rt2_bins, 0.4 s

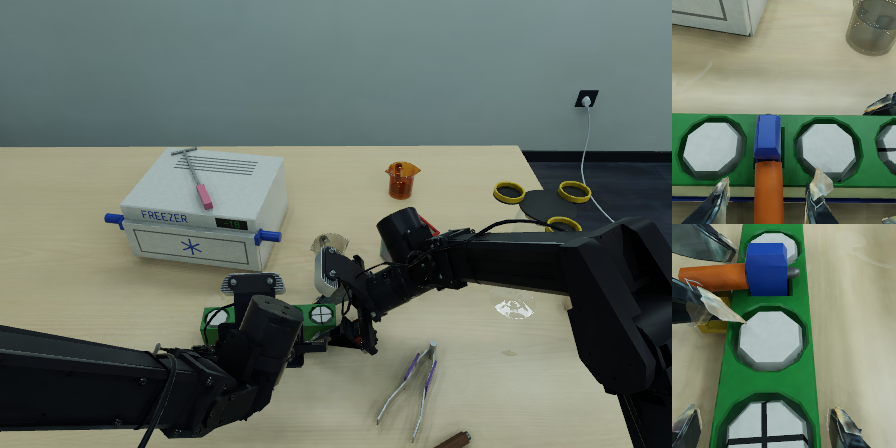R 410 50 31, -4 82 -57, 100 3 -2, 65. L 377 126 53, 82 3 -57, 4 -100 0, 39. Camera -34 30 605, 76 0 -65, -1 -100 0

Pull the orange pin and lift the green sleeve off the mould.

0 128 128 128 128 128 128 62 128 128 128 128 128 129 140
